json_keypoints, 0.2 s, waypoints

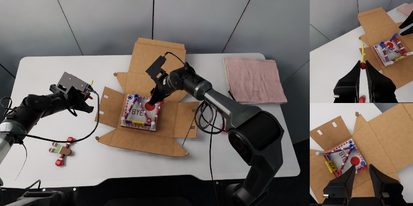R 383 -45 124, 26 28 -92, 76 -64 2, 38. L 350 219 178, 57 -36 -74, -54 -84 0, 13. Camera 6 3 859, 41 -5 -91, -4 -100 3
{"right": {"points": [352.3, -78.7, 234.4, 361.1, -26.2, 123.0, 405.5, -63.6, 124.0]}, "left": {"points": [282.2, 262.3, 266.7, 341.6, 205.1, 178.0, 359.4, 233.1, 178.1]}}

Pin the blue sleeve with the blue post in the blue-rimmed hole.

{"right": {"points": [356.0, -80.3, 220.3, 364.5, -27.3, 109.2, 408.4, -64.4, 109.7]}, "left": {"points": [282.2, 262.1, 266.7, 345.1, 210.4, 178.0, 355.8, 227.3, 178.1]}}
